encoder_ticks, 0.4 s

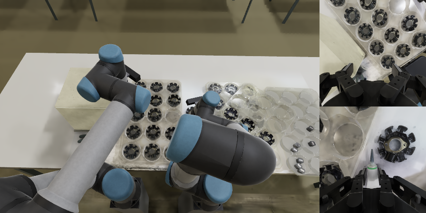R joints -201 -93 144 -143 -77 -41, 378 -139 48, 11 19 -98, 36 -92 -14, 25. L joints -203 -116 116 -90 -90 17, 333 204 297, 0 1 -100, -65 -76 -1, 85. Camera -136 29 987, 55 1 -84, 2 -100 0
-234,984,3687,421,1168,1582,25,-266,729,3372,1022,1029,2242,85

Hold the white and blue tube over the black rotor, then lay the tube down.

-235,1019,3708,365,1168,1581,26,-266,729,3372,1022,1029,2242,85
